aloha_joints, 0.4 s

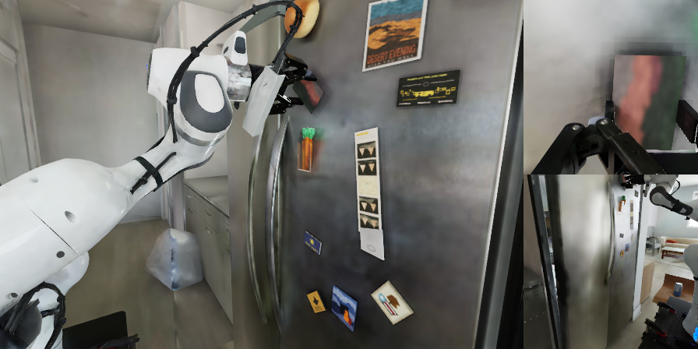R joints 79 -78 -53 -109 -101 145 -19, 602 -239 1519, 100 -2 0, 2 66 -75, 61. Camera 187 -719 1416, 51 84 -16, 85 -52 1
[1.381, -1.361, -0.933, -1.902, -1.754, 2.538, -0.338, 0.69]

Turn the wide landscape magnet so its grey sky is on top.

[1.325, -1.312, -0.960, -1.913, -1.725, 2.585, -0.967, 0.24]
